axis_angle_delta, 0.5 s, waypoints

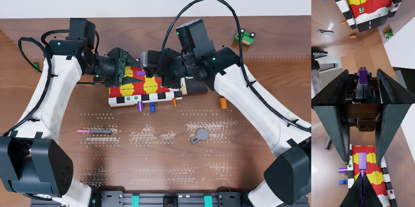R 367 60 221, 18 76 -63, 97 -2 24, 4. L 366 94 224, 13 -80 -58, 97 -3 25, 45. Camera 54 30 794, 35 2 -93, 0 -100 -2

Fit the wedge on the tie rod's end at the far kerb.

right rotation: 0.64 -0.73 0.24 0.1; gripper: 0.0
left position: 0.2 0.1 0.0; rotation: -0.54 0.70 0.46 0.2; gripper: 0.0
